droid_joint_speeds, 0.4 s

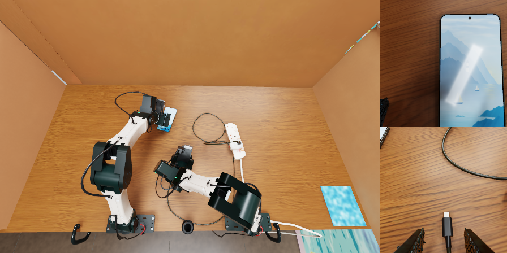R joints 62 115 61 -13 55 65, 311 19 54, 83 -21 -52, -27 -96 -4, 34. L joints -8 120 84 -22 5 6, 507 158 71, 52 -16 -84, -29 -96 0, 96. Camera 63 12 851, 44 -2 -90, -1 -100 2

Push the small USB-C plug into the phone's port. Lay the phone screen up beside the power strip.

[-0.01, 0.01, -0.06, 0.14, -0.02, -0.09, 0.65, -0.05, 0.13, 0.17, -0.02, -0.03, -0.06, 0.00]
